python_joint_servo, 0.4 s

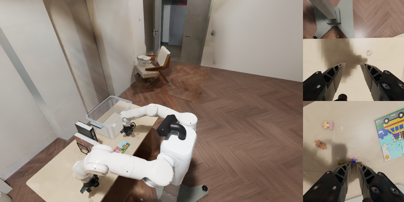R joints -4 -82 -51 -36 5 -46 41, 547 -162 12, 0 0 -100, 29 96 0, 18. L joints -32 -62 91 -84 26 -36 2, 420 361 72, 0 0 -100, -8 100 0, 39. Camera -158 501 1169, 43 -67 -61, -84 -54 0
right.servo_j([-0.073, -1.427, -0.894, -0.625, 0.091, -0.799, 0.708])
right.gripper.move(0.018)
left.servo_j([-0.559, -1.075, 1.595, -1.474, 0.449, -0.633, 0.038])
left.gripper.move(0.039)

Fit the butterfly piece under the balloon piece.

right.servo_j([-0.006, -1.400, -0.903, -0.744, 0.036, -0.792, 0.672])
right.gripper.move(0.014)
left.gripper.move(0.040)
